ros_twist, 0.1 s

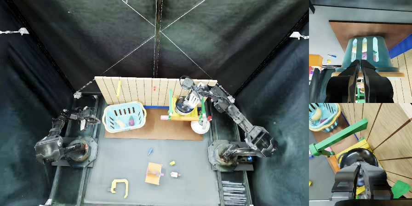R 264 -186 316, 28 41 -87, 86 -51 3, 0. L 177 362 112, 4 -76 -65, 100 5 -1, 0. Camera -216 12 1228, 44 -1 -90, 2 -100 2

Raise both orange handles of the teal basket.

right_twist: {linear: {x: -0.006, y: 0.016, z: 0.003}, angular: {x: 0.00, y: -0.04, z: 0.02}}
right_gripper: {position: 0.000}
left_twist: {linear: {x: 0.000, y: 0.000, z: 0.000}, angular: {x: 0.00, y: 0.00, z: 0.00}}
left_gripper: {position: 0.000}
